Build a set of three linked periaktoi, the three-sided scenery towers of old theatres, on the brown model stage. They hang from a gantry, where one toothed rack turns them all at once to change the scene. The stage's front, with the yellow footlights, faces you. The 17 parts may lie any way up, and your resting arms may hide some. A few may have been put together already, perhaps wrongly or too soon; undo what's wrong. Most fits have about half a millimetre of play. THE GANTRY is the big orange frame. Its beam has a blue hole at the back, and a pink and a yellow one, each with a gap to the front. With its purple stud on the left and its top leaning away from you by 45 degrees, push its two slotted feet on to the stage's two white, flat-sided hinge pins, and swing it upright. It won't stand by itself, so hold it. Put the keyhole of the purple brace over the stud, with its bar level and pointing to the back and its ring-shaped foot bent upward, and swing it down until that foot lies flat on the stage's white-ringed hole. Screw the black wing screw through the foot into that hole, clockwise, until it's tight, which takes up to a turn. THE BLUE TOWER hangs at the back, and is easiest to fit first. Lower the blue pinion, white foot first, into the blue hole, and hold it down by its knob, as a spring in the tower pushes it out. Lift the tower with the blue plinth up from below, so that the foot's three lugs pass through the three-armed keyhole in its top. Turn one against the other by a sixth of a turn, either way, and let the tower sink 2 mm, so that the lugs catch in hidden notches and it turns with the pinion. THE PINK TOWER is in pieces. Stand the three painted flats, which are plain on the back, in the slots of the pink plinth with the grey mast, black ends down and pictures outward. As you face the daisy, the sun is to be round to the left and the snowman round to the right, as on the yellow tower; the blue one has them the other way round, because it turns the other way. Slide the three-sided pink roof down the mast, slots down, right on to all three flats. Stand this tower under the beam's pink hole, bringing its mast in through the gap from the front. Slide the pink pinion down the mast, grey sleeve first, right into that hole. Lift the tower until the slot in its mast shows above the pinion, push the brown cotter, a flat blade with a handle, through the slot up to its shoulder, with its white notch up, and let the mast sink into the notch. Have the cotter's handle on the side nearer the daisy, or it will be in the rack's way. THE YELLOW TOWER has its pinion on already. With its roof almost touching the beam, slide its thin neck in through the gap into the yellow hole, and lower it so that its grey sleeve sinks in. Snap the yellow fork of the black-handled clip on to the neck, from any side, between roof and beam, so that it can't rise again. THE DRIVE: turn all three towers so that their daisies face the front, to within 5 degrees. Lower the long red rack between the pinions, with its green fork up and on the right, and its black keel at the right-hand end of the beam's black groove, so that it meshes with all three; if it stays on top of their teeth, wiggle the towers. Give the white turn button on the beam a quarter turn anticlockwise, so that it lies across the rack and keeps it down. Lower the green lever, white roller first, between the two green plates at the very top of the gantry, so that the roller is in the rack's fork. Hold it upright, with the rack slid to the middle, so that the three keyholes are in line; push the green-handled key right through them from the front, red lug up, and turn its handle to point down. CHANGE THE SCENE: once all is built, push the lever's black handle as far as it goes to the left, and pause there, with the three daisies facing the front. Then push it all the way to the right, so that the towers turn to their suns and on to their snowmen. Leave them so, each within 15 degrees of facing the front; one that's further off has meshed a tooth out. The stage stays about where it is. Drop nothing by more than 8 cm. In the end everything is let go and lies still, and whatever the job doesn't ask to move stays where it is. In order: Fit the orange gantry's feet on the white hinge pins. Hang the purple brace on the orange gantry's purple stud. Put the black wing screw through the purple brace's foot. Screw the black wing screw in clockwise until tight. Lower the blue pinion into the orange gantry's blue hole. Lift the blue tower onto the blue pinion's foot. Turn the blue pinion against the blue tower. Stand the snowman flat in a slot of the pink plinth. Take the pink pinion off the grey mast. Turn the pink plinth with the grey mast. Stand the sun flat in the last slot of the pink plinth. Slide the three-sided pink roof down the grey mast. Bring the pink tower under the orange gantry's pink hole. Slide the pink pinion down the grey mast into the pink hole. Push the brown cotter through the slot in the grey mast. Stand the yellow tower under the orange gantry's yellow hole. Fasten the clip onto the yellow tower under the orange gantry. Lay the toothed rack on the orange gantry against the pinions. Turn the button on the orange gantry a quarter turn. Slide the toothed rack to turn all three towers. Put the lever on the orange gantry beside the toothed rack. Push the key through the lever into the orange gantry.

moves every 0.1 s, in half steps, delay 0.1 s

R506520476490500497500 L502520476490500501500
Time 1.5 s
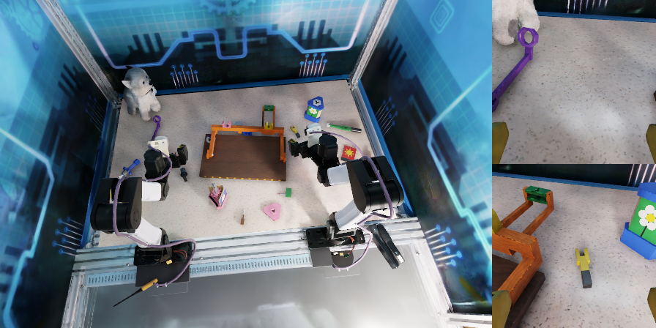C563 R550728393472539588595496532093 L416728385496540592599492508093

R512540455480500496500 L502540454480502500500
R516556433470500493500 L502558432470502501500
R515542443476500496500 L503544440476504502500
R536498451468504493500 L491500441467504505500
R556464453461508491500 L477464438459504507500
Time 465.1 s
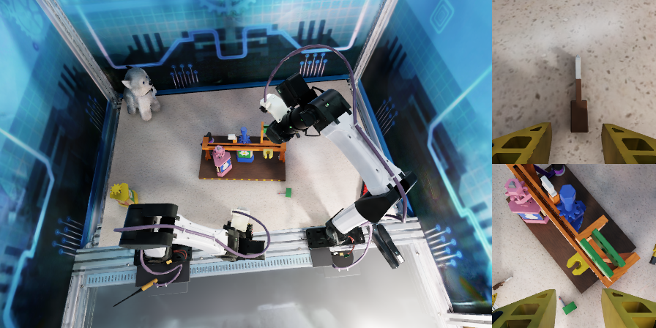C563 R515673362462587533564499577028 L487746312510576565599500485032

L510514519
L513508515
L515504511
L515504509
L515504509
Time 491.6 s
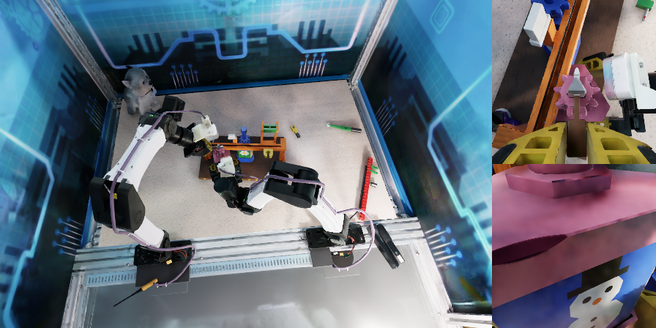C563 R470734369473523593596499528064 L463702366558580516524501403011

L506500503
L506500503
L506500503
L506500503
L506500503
L506500503
L506500503
L506500503
L506500503
R500502500 L506500503
R500504498 L506500503
R500506498 L506500503
R500508500 L506500503
R498510500 L506500503
R500510500 L506498503
R500508498 L506496503
R500508500 L506496503
R500508498 L506496503
R500508498 L506496503
R500508498 L504496502
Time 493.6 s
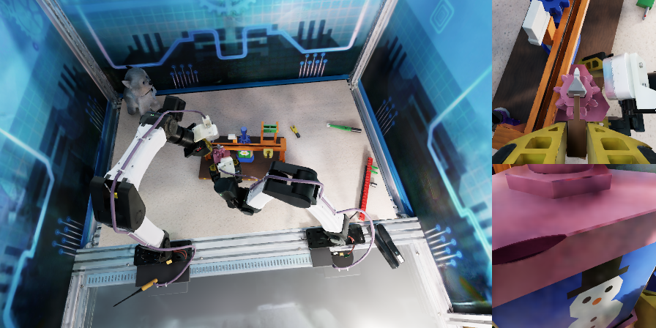C563 R470735369473523593596500528064 L463702366558580515524501403011

R500508498 L504496502
R500508498 L504496502
R502506500 L504496502
R502506500 L504496502
R502508500 L504496502
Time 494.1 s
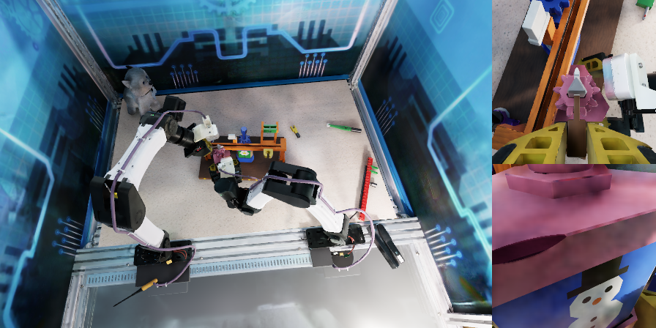C563 R469735369472523593596500528064 L463702366558580515524501403011

R502506498 L504496502
R502506498 L504496502
R502506500 L504496502
R502506500 L504498502
R502506500 L504498502
R502506498 L504500502
R502506500 L504500502
R502506500 L504502502
R502506500 L504502502
R502506498 L504502502
R502506500 L504502502
R502506500 L504502502
R502506500 L504502502
R502506498 L504502502
R502504498 L504502502
R502504500 L504502502
L504502502
L504502502
L504502502
L504502502
L504502502
L504502502
R500504498 L504502502
R500506500 L504502502
R500506500 L504502502
R500506498 L504502502
R500504500 L504502502
R500504498 L504502502
R500504500 L504502502
L504502502
L504502502
L504502502
L504502502
L504502502
L504502502
L504502502
L504502502
R500504498500500498520 L504502502
R500502498500500498520 L504502502
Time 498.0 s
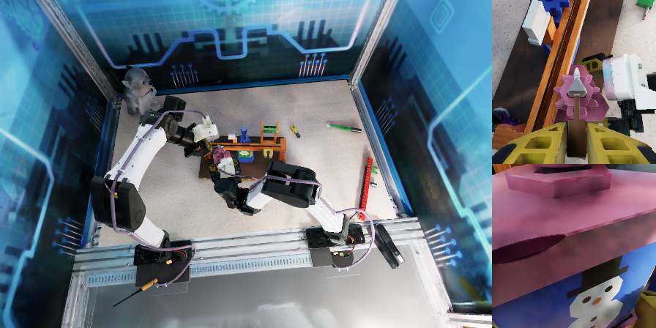C563 R469735369473522594596500528065 L463702366558580515524501403011

R502502500500500498518 L504502502
R496472504503500510500
R494468503503500510500
R494470501503498510500
R503466486503502510500
R510464473503506512500
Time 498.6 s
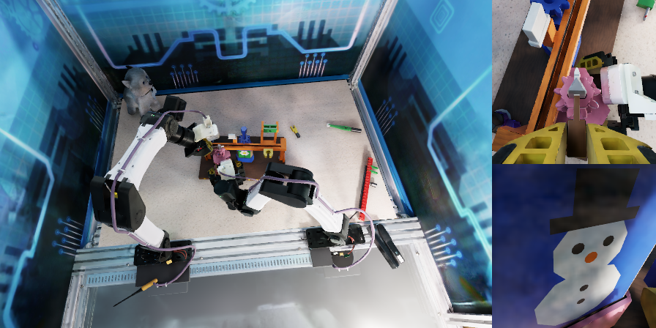C563 R471740368474526593596495528083 L464702367558580516524501403011

R510464475503506512500
R512462475503508512500 L500504498
R512458475505508512500 L500504496
R510456473505508514500 L500504496
R508456481505508516500 L500504496
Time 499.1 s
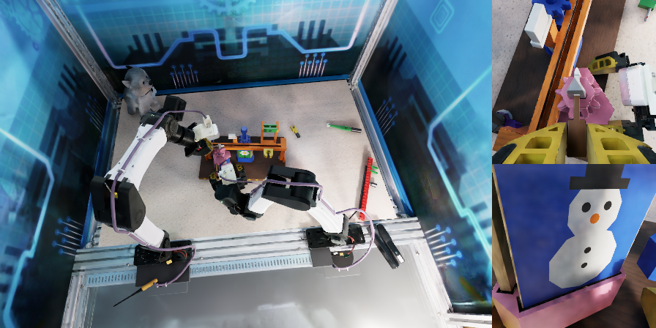C563 R472740363473527592595492530083 L464702367558580516524502403011

R507454487504508518500 L500504496
R505454488504508518500 L500504496
R505452486504508518500 L500504496
R505452484504508518500 L500504496
R505452484504508518500 L500504496
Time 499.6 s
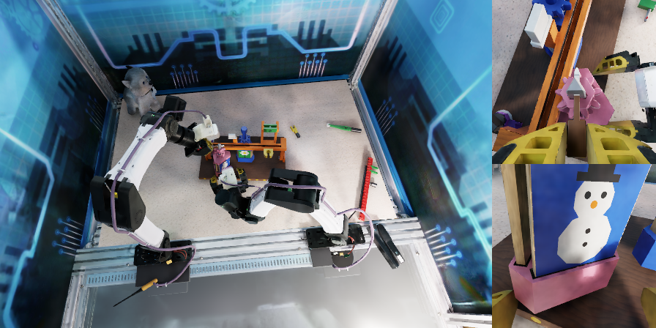C563 R473739359472528592595492531083 L464702367558580516524502403011

R503454488504508518500 L500504496
R501454494504508520500 L500504496
R496456498504506520500 L500504496
R494456497504504520500 L498504496
R492456497504504522500 L498504496
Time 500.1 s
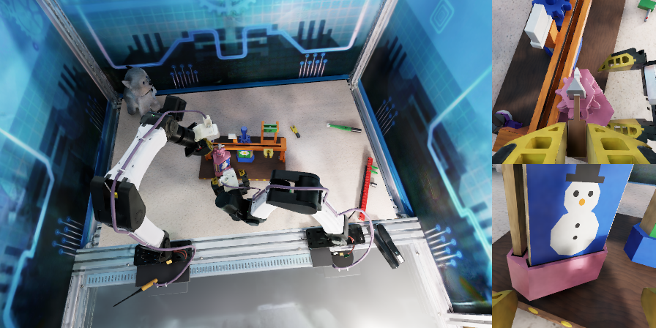C563 R474739358474527593595490529083 L464702367558579516524502403011

R490456497504504522500 L500504496
R490460499504504520500 L500504496
R492470499503502516500 L498504496
R494482501501502512500 L500504496
R494490501501500508500 L500504496
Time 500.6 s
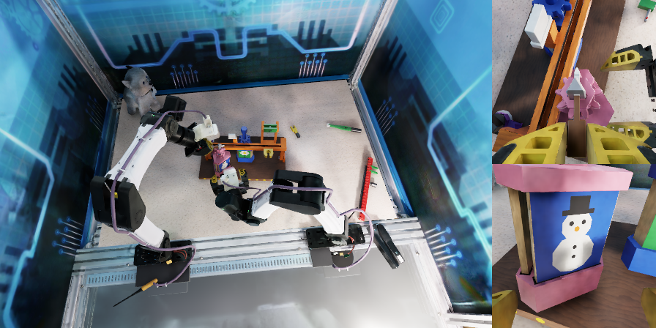C563 R474734357474524593596496528083 L464702367558579516524502403011

R496496502 L500504496
R496498500 L498504496
L498504496
R498504500 L500504496
R500504500 L500504496
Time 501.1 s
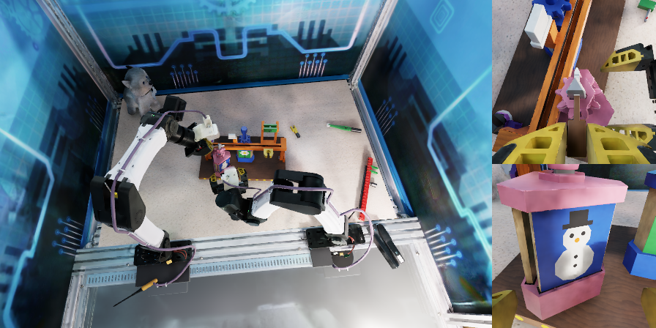C563 R473733357473522594596500527083 L464702367559579516524502403011

R500506500 L498504496
R500506500 L498504496
R500504500 L500504496
R500506500 L500504496
R500506500 L498504496
R518520479493502487500 L498504496
R536534459486506481500 L500504496
R544538456482508478500 L498504496
R543492447477504492500 L498504496
R541452445471500506500 L500504496
R551424466464502519500 L498504496
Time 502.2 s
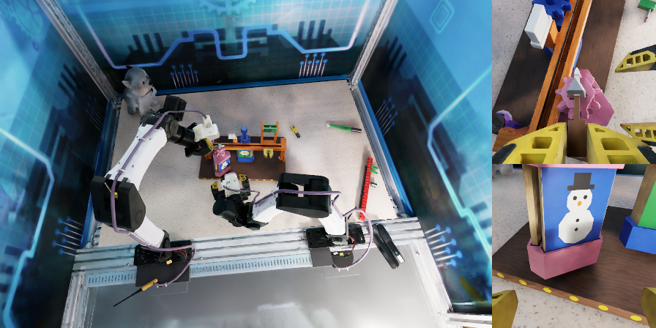C563 R476733350474531591596498528083 L464702367559579516524502403011

R561426487456504524500 L498504496
R576454504450508520500 L500504496
R587478513446510516500 L498504496
R591492512447510514500 L498504496
R590494506444508515500 L500504496
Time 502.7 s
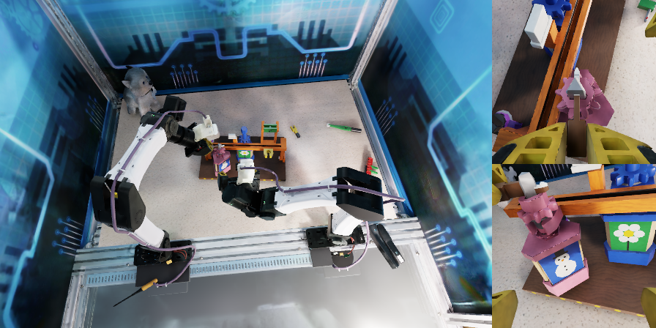C563 R484712349467543584594527523083 L464702367559579516524502403011

R591496498444508517500 L498504496
R591498492444510517500 L498504496
R590500482444510519500 L498504496
R589502473444510519500 L500504496
R587498467446510523500 L498502496
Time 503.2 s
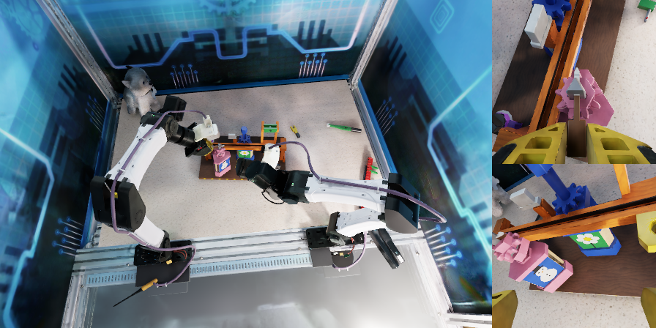C563 R500704351464558573588548506083 L464702367559579516524502403011

R586496461446510525500 L498504496
R578496458450510526500 L500504496
R568498458456510522500 L498504496
R552502460462508517500 L498504496
R549494468470508518500 L500502496
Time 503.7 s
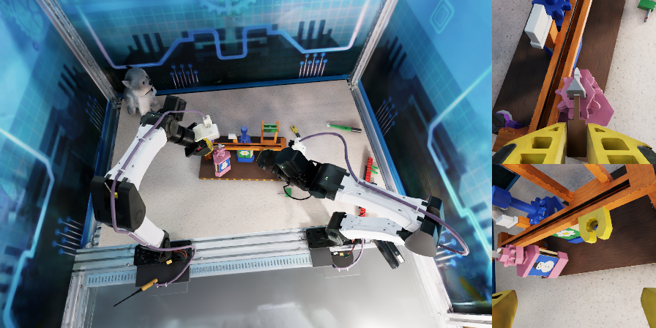C563 R515698348457566562577563486083 L464702367559579516524502403011

R550482476476510520500 L498504496
R542480479482510519500 L498502496
R530486478485506515500 L498504496
R518494479485502511500 L500504496
R515498485487502507500 L498504496
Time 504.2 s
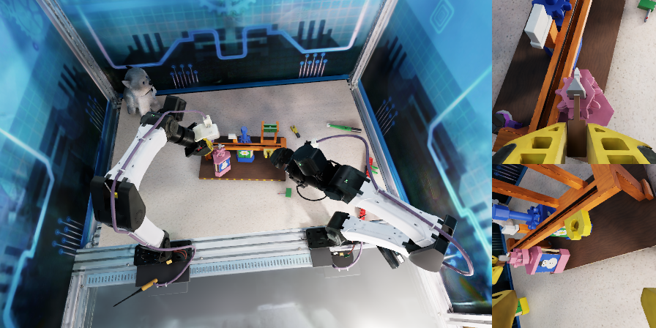C563 R523695345454566560568569477083 L464702367559579516524502403011

R511498487490502505500 L500502496
R505500488490500505500 L500504496
R505500490492500503500 L498504496
R503500492492500503500 L498504496
R505500492492500503500 L498502496
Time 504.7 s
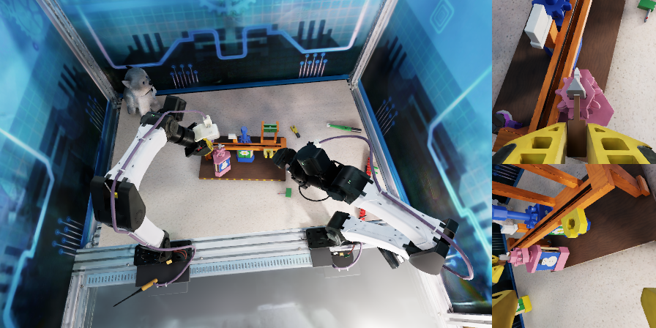C563 R524695345453566559567570475083 L464702367559579516524502403011

R503498494494500503500 L498504496
R501494494 L500504496
R498492496 L500502496
R498492500 L498504496
L498502496
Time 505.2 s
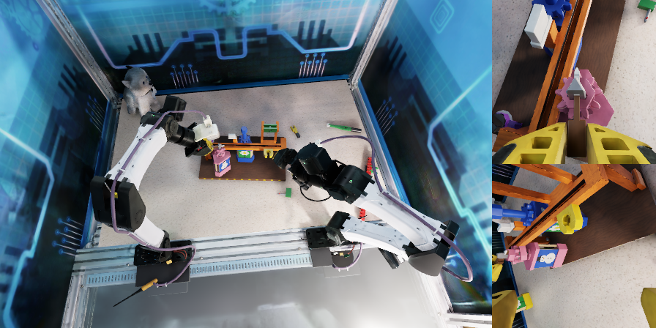C563 R524695344453567557566570472083 L464702367559579516524502403011

L500502496
L500502496
L498502496
L495498508496484502509
L492494521494466503500
L492494517494456505500
L491494513499450506500
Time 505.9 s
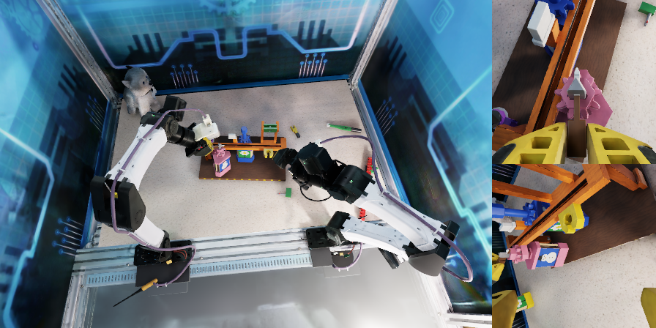C563 R524695344452567556566570472083 L464702367558580516530497405011

L491494513505450508500
L489494513507448507500
L489494513507448507500
L487494511507448507500
L485494511507446507500
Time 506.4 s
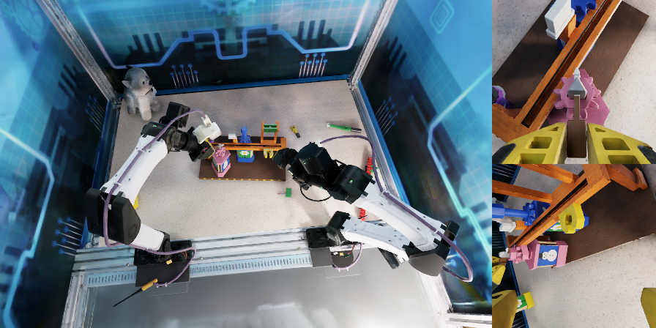C563 R524695344452567556566570472083 L464702366551581528553496415012

L485494511505446506500
L483496509505446506500
L483496509505446506500
L481496506505446506500
L481496506505444506500
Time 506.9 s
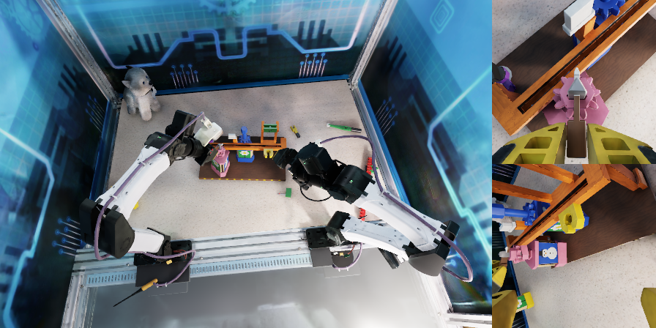C563 R524695344452567556566570472083 L465702364541582540573497432012

L480496504505444506500
L480496504505444506500
L482496502506450504500
L484494499506454504500
L486494499506460504500
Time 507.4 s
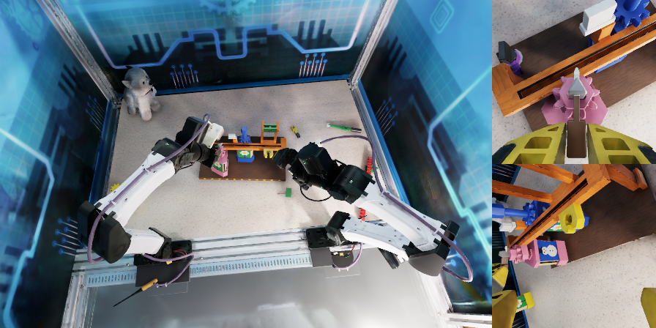C563 R524695344452567556566570472083 L466702363528582550588498453012

L486494499506464504500
L486494499504466504500
L486494499504468504500
L484494499504470504500
L484492499501472506500
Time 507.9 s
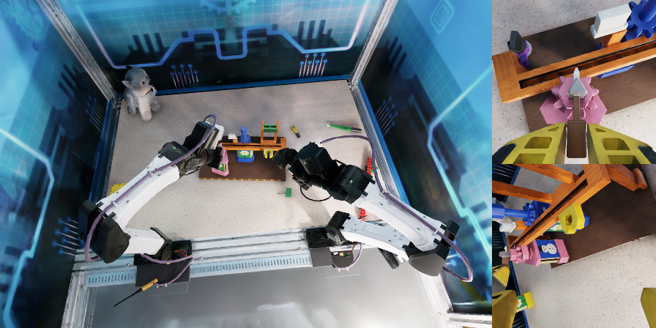C563 R524695344452567556566570472083 L467702363519581555595499469012

L484492499501472506500
L484492499501472508500
L484490499499472508500
L484490499499474508500
L484490497499474508500
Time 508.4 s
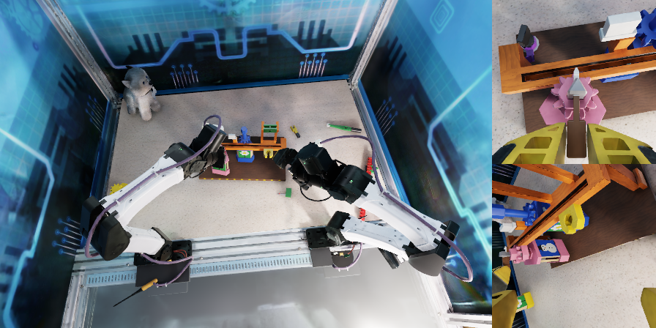C563 R524695344452567556566570472083 L468702362512581557598498482012

L482490496501474508500
L486490497499476508500
L490490497499480508500
L492492497499482510500
L496492498499484510500
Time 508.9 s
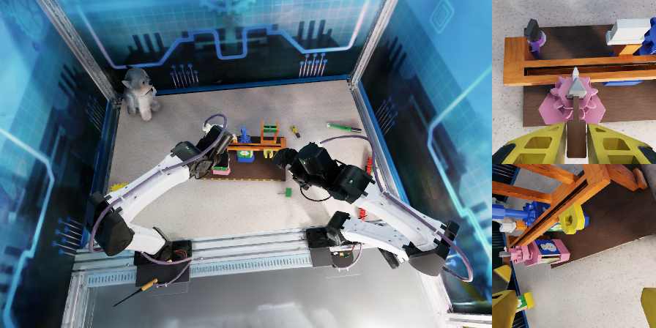C563 R524695344452567556566570472083 L468703362505581558600498493012

L494492497499488508500
L492492499499492506500
L492492499499496506500
L492492499499498506500
L492492499499498506500
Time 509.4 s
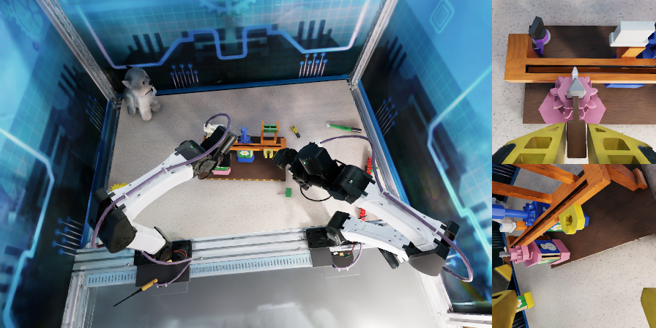C563 R524695344452567556566570472083 L469703362501581558600499498012

L492492499499498506500
L492492499499498506500
L492492497
L492492499
L492492499
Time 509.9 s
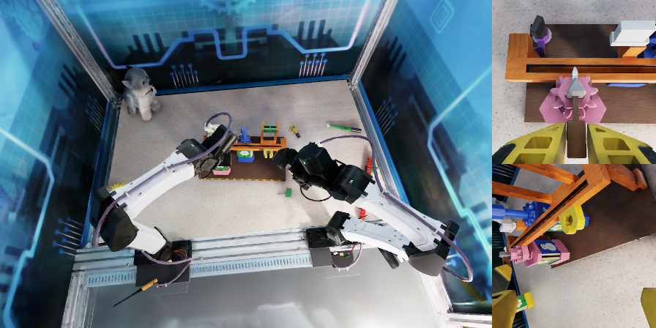C563 R524695344452567556566570472083 L469703362500582557600501499012

L492492499
L492492501
L494494501
L494494501
L494494501
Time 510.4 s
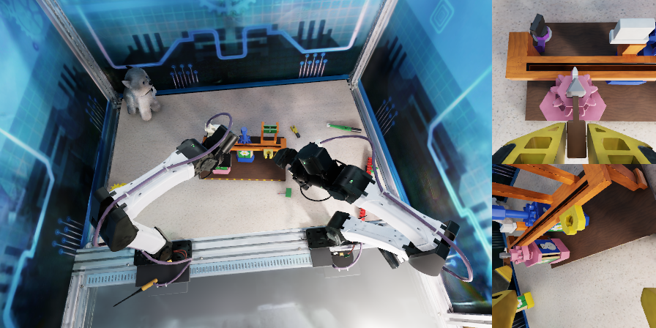C563 R524695344452567557566570472083 L469702361500582557600501498012

L494494501
L494494501
L496494502
L496494502
L496496502
L496496502
L496496502
L496496502
L496496502
L496496502
L496496502
L496496502
L496496502
L496498502
L496498502
L496500502
L496502500
L496504500
L496504500
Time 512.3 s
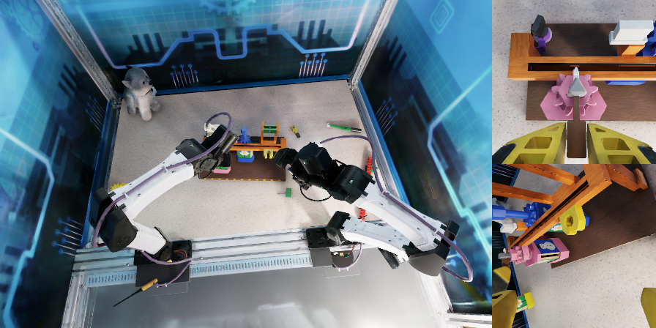C563 R524695344452567557566570472083 L469702361500582557600501498012

L496506500
L498508500
L498508500
L498508500
L496508500
L498508500
L498508500
L498506500
L500504500
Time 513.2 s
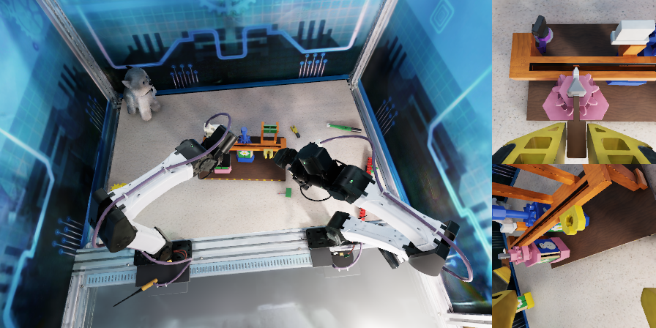C563 R524695344452567557566570472083 L468702361500582557600501498012

hold
hold
hold
L498502500500500500520
L500502500500500500520
L498504498500500502512
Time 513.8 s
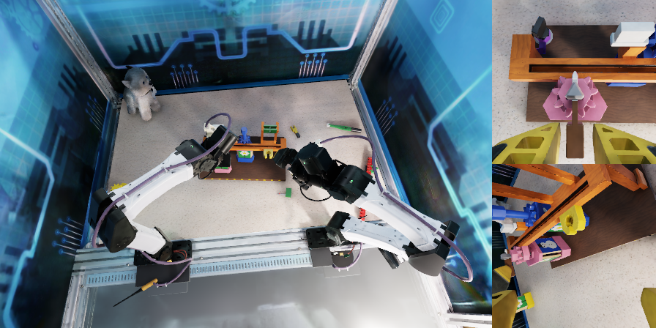C563 R524695344452567557566570472083 L469702362500581558600501499025

L497508494
L497510494
L497508494
L492500481492500505500
L484492471489498507500
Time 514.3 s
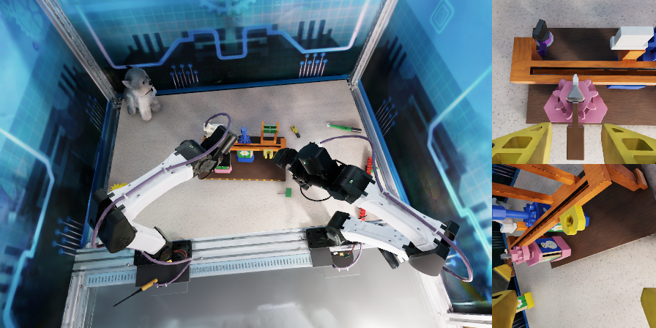C563 R524695344452567557566570472083 L468701362500581559600501499031

L484492471489498507500
L494472471496498502500
L502454476500500496500
L508442479504502494500
L508442481504502494500
